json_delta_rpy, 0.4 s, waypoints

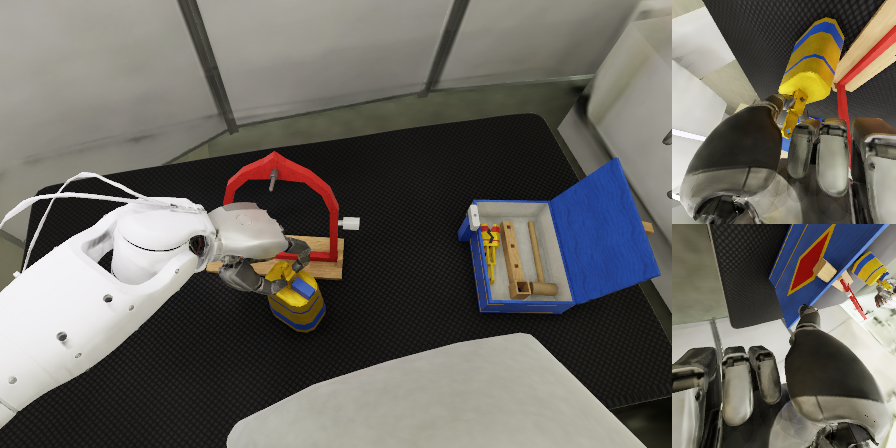R 435 -579 221, 25 43 -87, -87 50 0, 92, tips -58 -43 201, -57 -149 201, -20 -77 99, -1 -80 93, 17 -86 82. L 423 62 166, -23 -24 -94, 67 -74 2, 14, tips -43 85 194, -41 108 194, -21 76 101, -1 78 95, 16 83 83. Camera 176 45 780, 46 -11 -88, -23 -97 0

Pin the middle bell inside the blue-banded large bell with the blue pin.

{"right": {"position": {"x": 0.0, "y": 0.5, "z": -0.1}, "rotation": {"roll": 0.1, "pitch": 0.1, "yaw": 0.1}, "grip": 0.99, "thumb": {"thumb_x": 0.1, "thumb_y": -0.3, "thumb_z": 0.1}, "index": {"index_x": 0.2, "index_y": 0.4, "index_z": 0.1}}, "left": {"position": {"x": 0.1, "y": -0.2, "z": 0.0}, "rotation": {"roll": 0.0, "pitch": 0.0, "yaw": 0.1}, "grip": 0.36, "thumb": {"thumb_x": -3.9, "thumb_y": -7.4, "thumb_z": 3.2}, "index": {"index_x": -2.8, "index_y": 7.3, "index_z": 3.0}}}
